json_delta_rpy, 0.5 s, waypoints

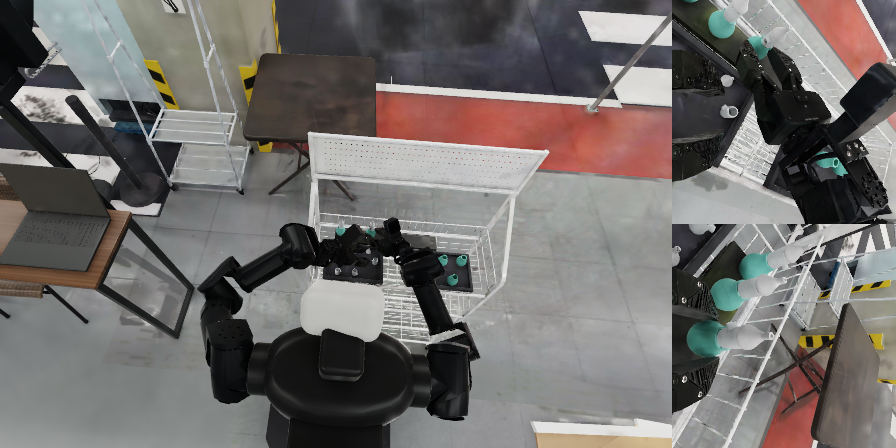R 596 -104 77, 67 45 -59, 55 -83 0, 37. L 457 -78 153, 35 -59 -73, -86 -51 0, 34. Camera -101 12 1335, 50 2 -87, 7 -100 2

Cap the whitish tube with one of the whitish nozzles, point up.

{"right": {"position": {"x": 1.5, "y": 1.5, "z": -11.0}, "rotation": {"roll": 0.1, "pitch": 0.0, "yaw": 0.2}, "grip": 0.00}, "left": {"position": {"x": 0.2, "y": 0.2, "z": 0.0}, "rotation": {"roll": 0.1, "pitch": 0.0, "yaw": 0.0}, "grip": 0.38}}
